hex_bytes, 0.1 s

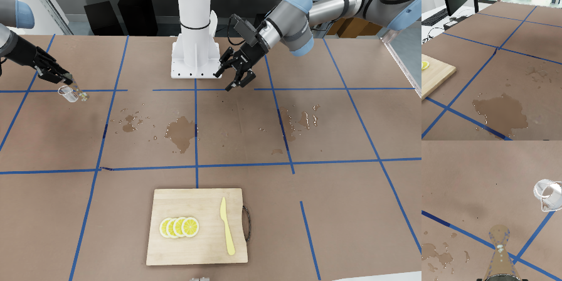R -506 516 480, 30 94 17, -51 1 86, 46. L 63 477 447, -66 65 -38, -50 0 86, 69. Camera 704, 4 91 42, 100 -5 0

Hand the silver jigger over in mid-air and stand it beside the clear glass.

7FB7FC7FE800800800EEF800800800800800800376
